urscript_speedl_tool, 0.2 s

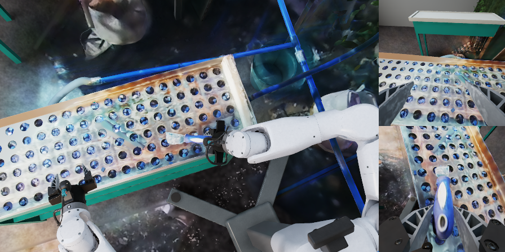R 58 1316 239, -49 84 23, 5 -23 97, 30. L -370 1200 114, -31 57 76, 92 0 38, 83. Camera 1465, 0 98 21, 100 0 0

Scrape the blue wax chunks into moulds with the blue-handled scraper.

speedl(in_tool([-0.018, 0.013, -0.001, 0.12, 0.21, -0.64]), a=5) # right
rq_move(255) # right
speedl(in_tool([0.000, 0.000, 0.000, 0.00, 0.00, 0.00]), a=5) # left
rq_move(0) # left
